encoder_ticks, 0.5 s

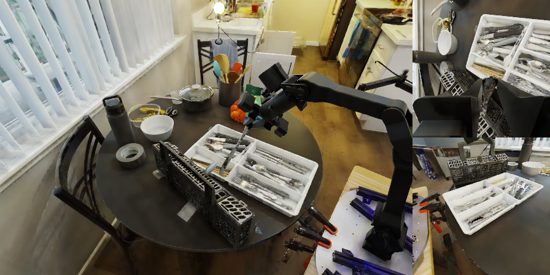R joints -1 105 105 -52 -2 65, 483 1 261, 62 3 -79, -71 -41 -57, 17. Camera 191 550 721, 51 -56 -65, -75 -66 -2
2037,3246,3242,1460,2021,2791,17

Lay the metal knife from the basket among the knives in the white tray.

1904,3203,3088,1454,1979,3126,2
